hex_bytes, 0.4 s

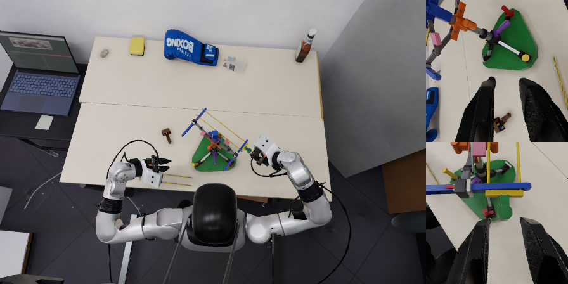R 161 837 258, -53 73 43, 64 1 77, 27. L -154 863 218, 74 60 30, -22 64 -74, 21. Camera 1079, 1 94 33, 100 -1 0

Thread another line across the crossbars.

800800800800800800A9D63295373466474965BC38
